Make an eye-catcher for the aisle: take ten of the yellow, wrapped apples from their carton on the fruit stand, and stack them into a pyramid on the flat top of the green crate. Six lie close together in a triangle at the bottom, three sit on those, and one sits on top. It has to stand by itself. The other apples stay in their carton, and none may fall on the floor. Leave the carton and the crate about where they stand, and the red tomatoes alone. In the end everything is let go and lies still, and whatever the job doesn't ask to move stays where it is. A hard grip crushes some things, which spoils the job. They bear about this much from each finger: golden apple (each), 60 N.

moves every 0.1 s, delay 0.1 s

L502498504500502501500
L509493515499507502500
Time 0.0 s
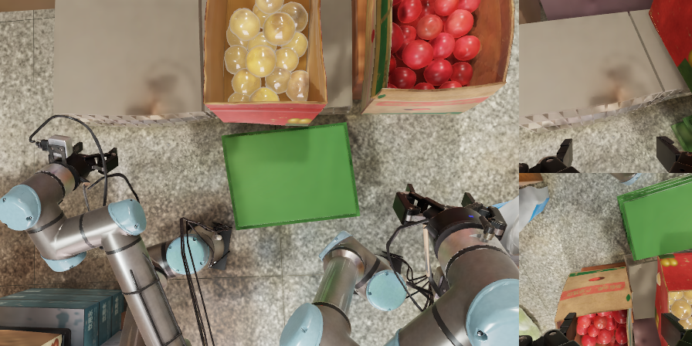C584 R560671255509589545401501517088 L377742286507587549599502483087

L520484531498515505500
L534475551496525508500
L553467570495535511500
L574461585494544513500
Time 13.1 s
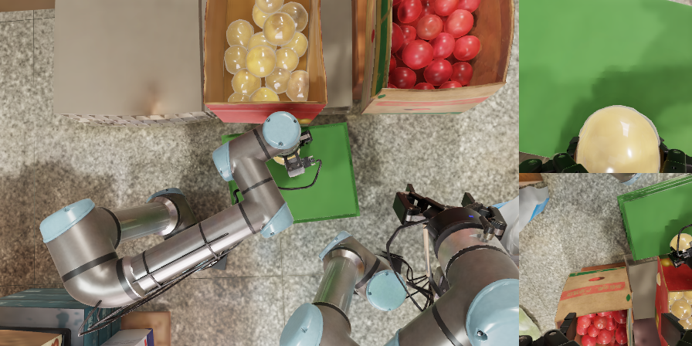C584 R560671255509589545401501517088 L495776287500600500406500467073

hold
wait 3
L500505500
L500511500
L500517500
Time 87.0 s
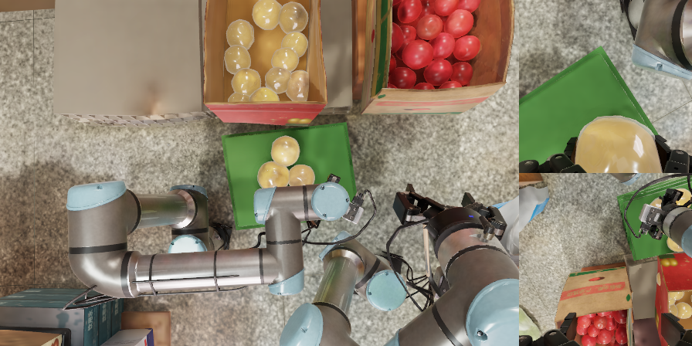C584 R560671255509589545401501517088 L519776251500600500457500410077

hold
L501507500
L501513500
L501519500
L500521500
L500521500
L500519500
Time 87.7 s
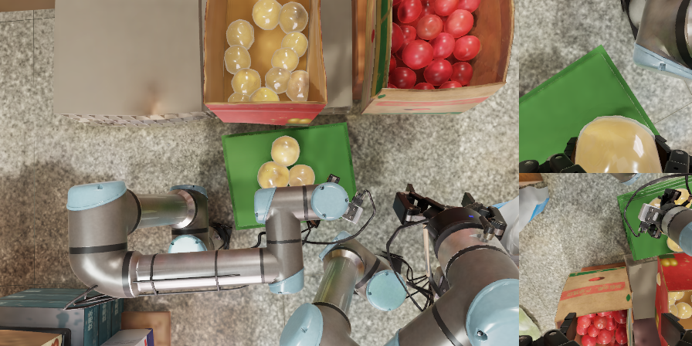C584 R560671255509589545401501517088 L519780251500600500457500410077

L498515501
L495511502
L496508502
L496505501
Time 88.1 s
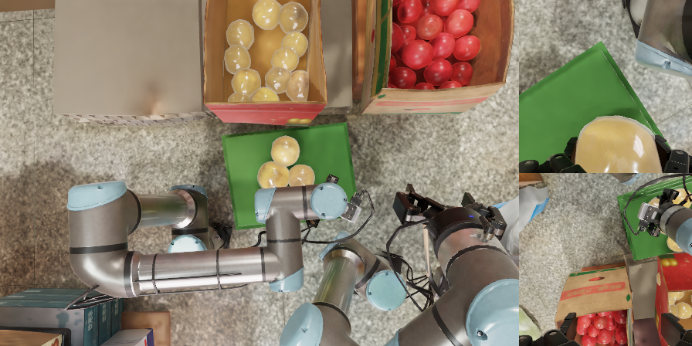C584 R560671255509589545401501517088 L519783251500600500457500410077

L498503501500500500514
L499502500500500500510
L499502500500500500510
L499502500500500500510
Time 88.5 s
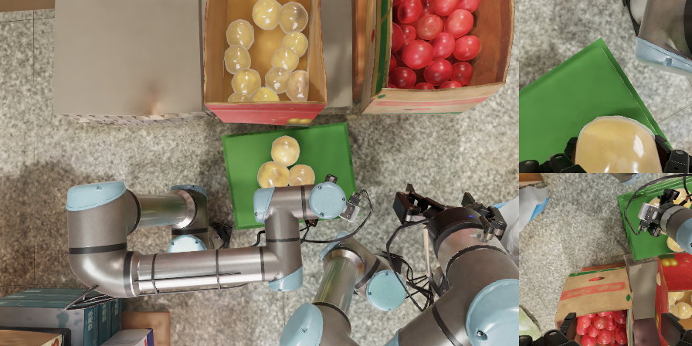C584 R560671255509589545401501517088 L518783251500600500457500410077

L499497500500500500510
L500492500
L500486500
L500480500
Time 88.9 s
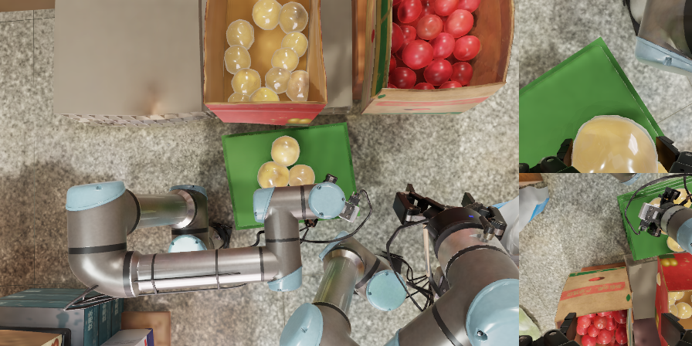C584 R560671255509589545401501517088 L518783251500600500457500410087

L500477500
L500480500
L500479500
L500479500
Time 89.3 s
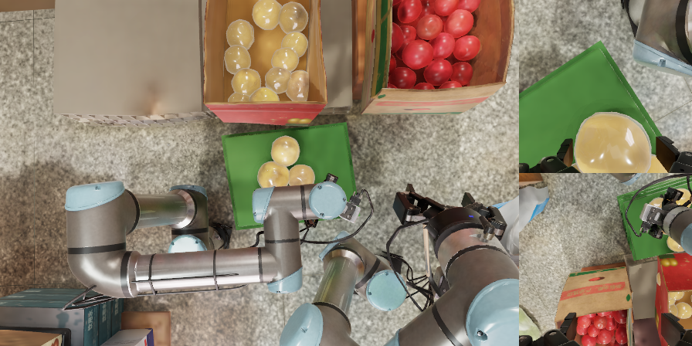C584 R560671255509589545401501517088 L518778251500600500457500410087

L501477500
L501476500
L501481500
L500486500
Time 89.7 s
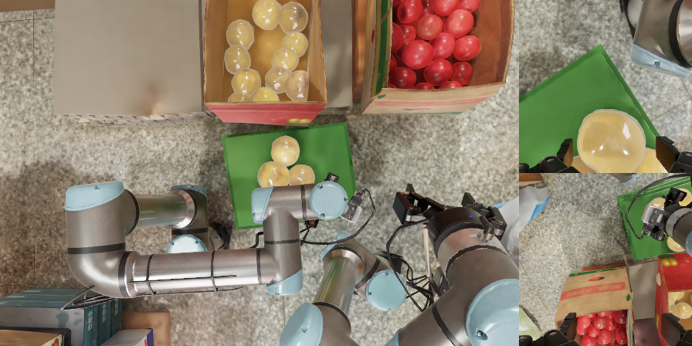C584 R560671255509589545401501517088 L518773251500600500457500410087

L500492500
L500495500
L500497500
L500498500
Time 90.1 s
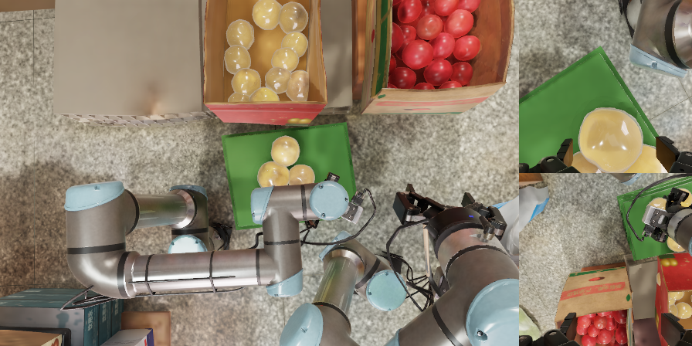C584 R560671255509589545401501517088 L518771251500600500457500410087

hold
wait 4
L500493508
L499473529500499497500
L493444559501498493500
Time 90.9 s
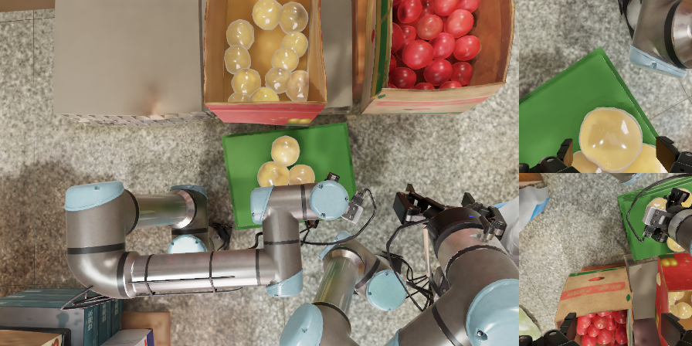C584 R560671255509589545401501517088 L518768254501600500457501410087

L482413591503497489500
L482423580503498491500
L465405597505497489500
L470429572505498492500
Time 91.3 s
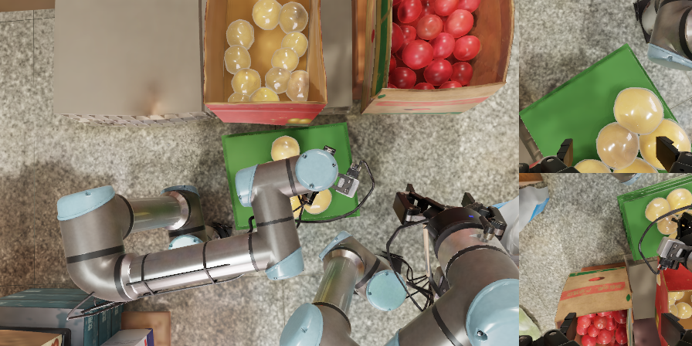C584 R560671255509589545401501517088 L515751271508600502459505409087

L453414584507497491500
L438407588509496491500
L447424571507497493500
L441426566508497494500
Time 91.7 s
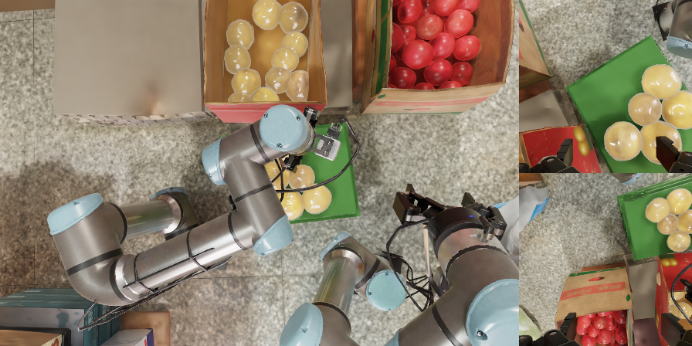C584 R560671255509589545401501517088 L504730291516598508462514409087

L450442550507498496500
L463460534505498497500
L476475521503499498500
L487487512
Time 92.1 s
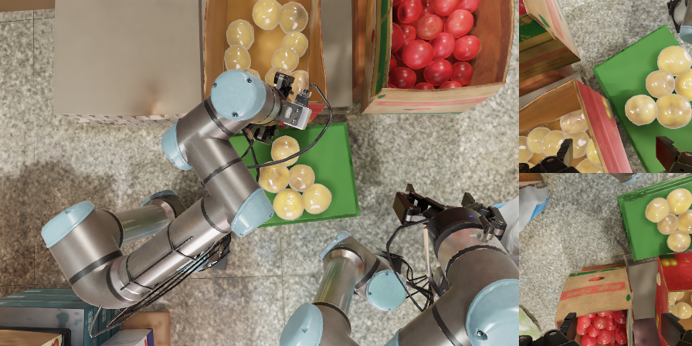C584 R560671255509589545401501517088 L493717302519597513464520409087

L494494506
L497498503
hold
hold
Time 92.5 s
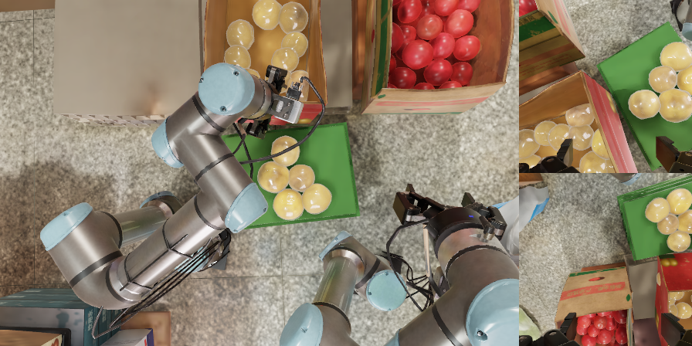C584 R560671255509589545401501517088 L491716304520597514464521409087

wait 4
L503503506500499501500
L507509524500496502500
L512519551500493505500
L515533584500488507500
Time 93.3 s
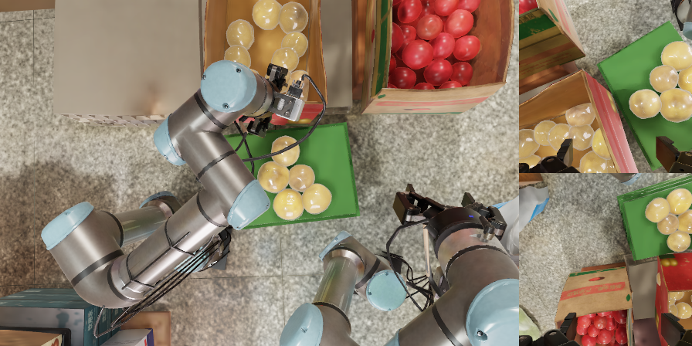C584 R560671255509589545401501517088 L492717307518597514466520408087

L515550615499484510500
L511544598499487508500
L504559616499485510500
L494574629498483511500
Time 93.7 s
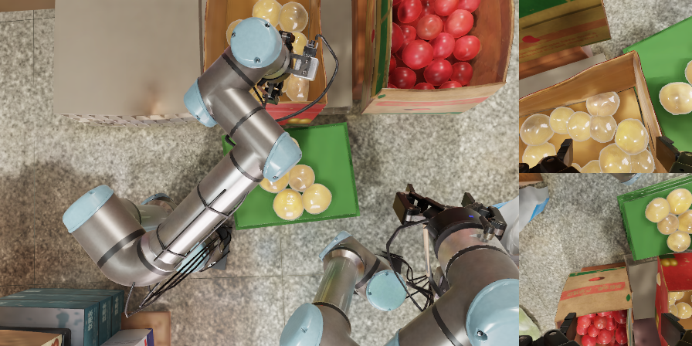C584 R560671255509589545401501517088 L496728331510598515475517405087

L492563606499486509500
L482577617498485510500
L484559586499489507500
L475571594498488508500
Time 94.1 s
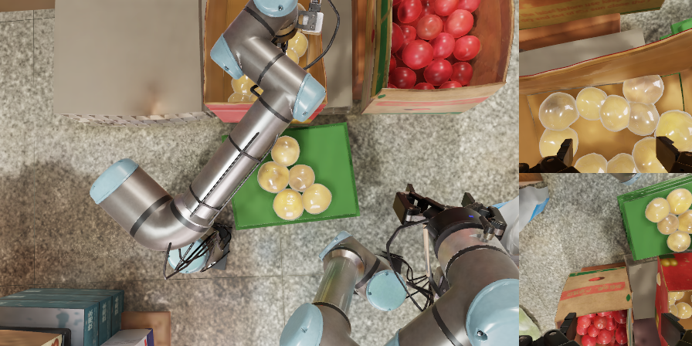C584 R560671255509589545401501517088 L494744358500599514486514402087

L467578595498487508500
L472564576498490506500
L469563571498490506500
L474550554498493504500
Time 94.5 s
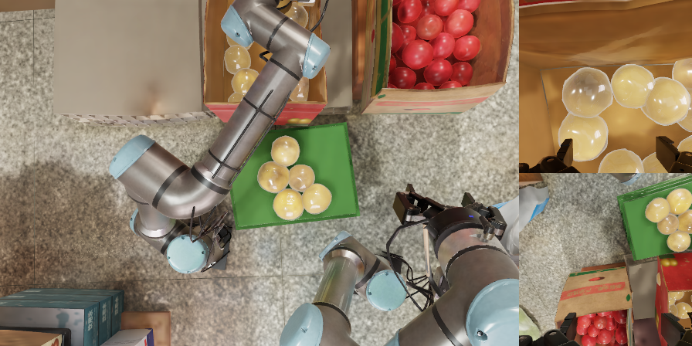C584 R560671255509589545401501517088 L488761378493599512494511401087

L481535538499495503500
L487523524499497502500
L493512513
L496506507
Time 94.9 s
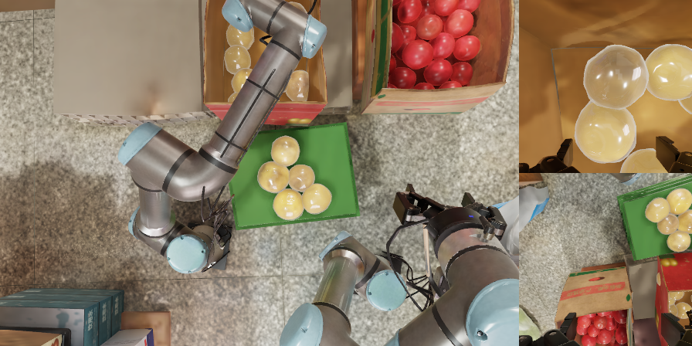C584 R560671255509589545401501517088 L484769387490599510498510401087

L498502504
L499501502
hold
hold
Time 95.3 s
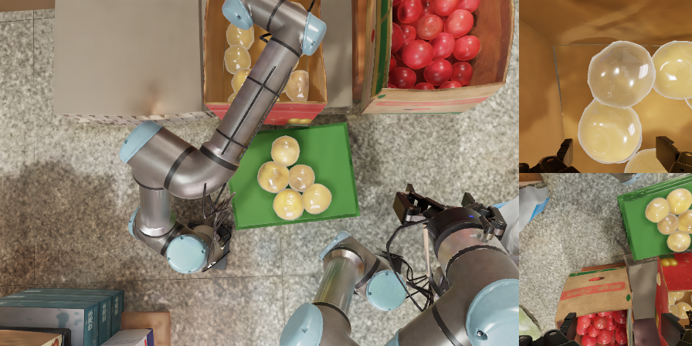C584 R560671255509589545401501517088 L483770388490599510498510401087

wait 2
L500506500
L499511501
L499517501
L498521502
L498521502
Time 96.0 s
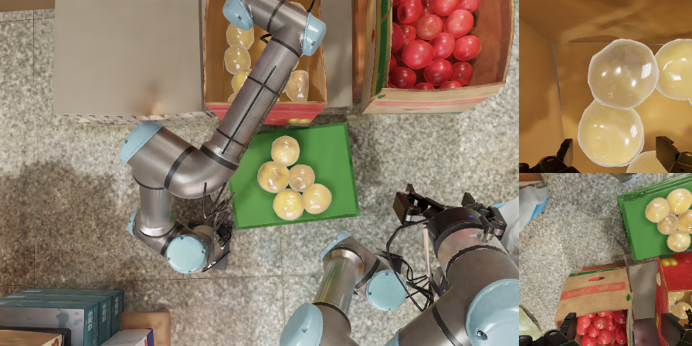C584 R560671255509589545401501517088 L483773388489599510498510400087

L498521502
L498521502
L498521502
L498522502
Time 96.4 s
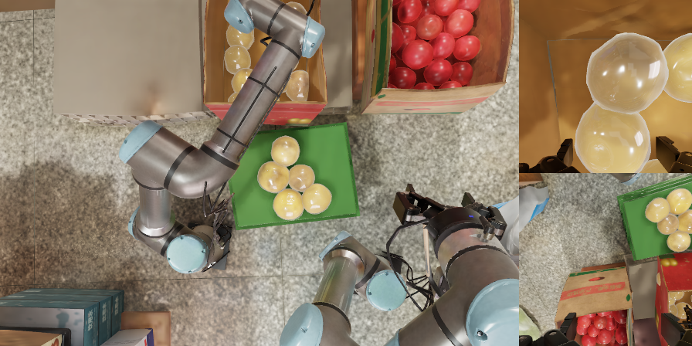C584 R560671255509589545401501517088 L483778389489599510498510400087

L498520502
L498518502
L498517501
L498512501
